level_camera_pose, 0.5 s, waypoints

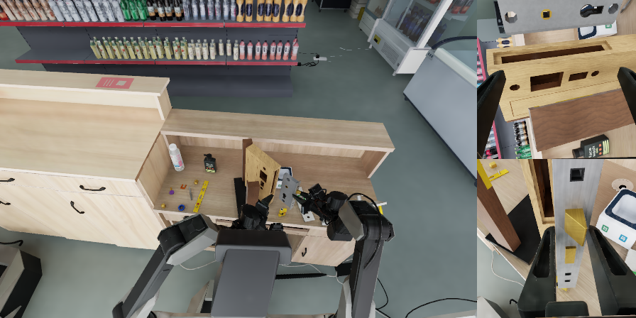R 244 794 484, -61 27 74, 78 4 63, 24. L 117 763 416, 61 30 74, -13 95 -28, 89. Camera 1013, 0 76 65, 100 0 0
R561698371439527574578504563024 L529691354561530574487595472089

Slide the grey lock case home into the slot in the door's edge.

R560698373439525575577500563000 L529691354561530573487595472089
